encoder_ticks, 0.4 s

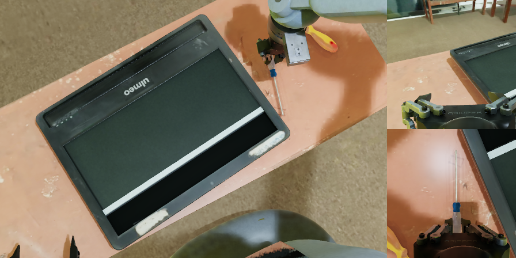R joints -129 -55 59 91 -7 24 -35, 461 -270 26, 0 0 -100, 28 96 0, 17. L joints 111 -77 -72 -135 -17 33 41, 297 329 136, 78 -23 -59, -28 -96 1, 103. Camera 175 70 1095, 20 -10 -97, -43 -90 0
576,1427,2719,3078,1971,2326,1649,17,3313,1168,1227,509,1851,2424,2509,103

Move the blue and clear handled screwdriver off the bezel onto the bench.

584,1450,2705,3073,1955,2343,1658,0,3313,1168,1227,509,1851,2424,2509,103
